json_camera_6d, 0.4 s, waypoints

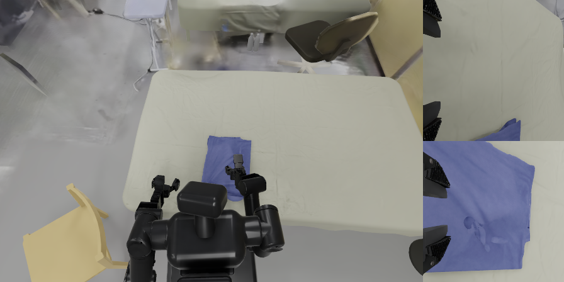R 138 164 1430, -6 -18 98, 100 -6 5, 38. L -258 218 1387, 10 -42 90, 99 11 -6, 82. Camera 1448, -2 -46 -89
{"right": {"position": [0.138, 0.164, 1.430], "rotation": [-0.049, -0.982, -0.181, 0.997, -0.059, 0.048], "gripper": 0.038}, "left": {"position": [-0.258, 0.218, 1.387], "rotation": [0.071, -0.900, -0.430, 0.993, 0.107, -0.058], "gripper": 0.082}}

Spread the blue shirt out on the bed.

{"right": {"position": [-0.016, 0.139, 1.476], "rotation": [0.106, -0.991, 0.081, 0.993, 0.101, -0.062], "gripper": 0.038}, "left": {"position": [-0.258, 0.218, 1.387], "rotation": [0.071, -0.900, -0.430, 0.993, 0.107, -0.058], "gripper": 0.082}}
